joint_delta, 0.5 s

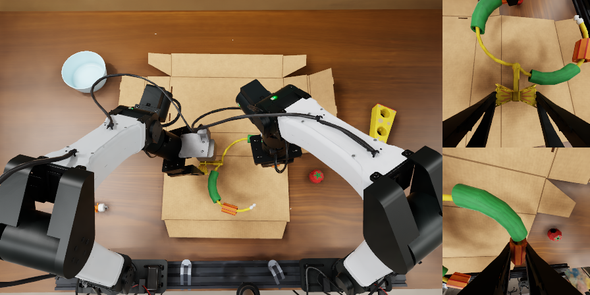R joints 32 106 73 -64 5 25, 259 -100 80, -8 -14 -99, 13 -98 13, 21. L joints -13 101 54 -39 37 78, 262 79 64, -10 -60 -79, -99 7 7, 61. Camera 65 30 788, 30 0 -95, -1 -100 0

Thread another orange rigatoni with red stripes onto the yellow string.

R493536553493515319493 L500500500500500500489
